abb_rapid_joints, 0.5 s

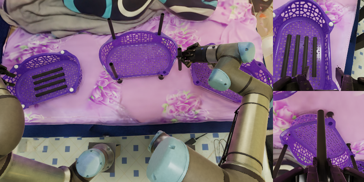R joints 57 -95 116 -110 -48 -95, 524 -191 273, 34 58 -74, -88 47 -3, 20. L joints 134 -61 69 -77 -107 -65, 389 681 239, -5 -45 -89, -92 -33 22, 57. Camera 121 1 1034, 27 3 -96, 2 -100 -3
T_ROB_R: MoveAbsJ [57.4,-94.7,116.5,-110.2,-47.6,-94.8], vmax, fine, tool0;
T_ROB_R: g_MoveTo 20.3;
T_ROB_L: MoveAbsJ [133.9,-61.2,68.8,-77.0,-106.9,-65.0], vmax, fine, tool0;
T_ROB_L: g_MoveTo 56.6;

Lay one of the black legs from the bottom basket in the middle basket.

T_ROB_R: MoveAbsJ [59.4,-92.2,102.7,-102.8,-64.8,-93.4], vmax, fine, tool0;
T_ROB_R: g_MoveTo 0.0;
T_ROB_L: g_MoveTo 56.2;
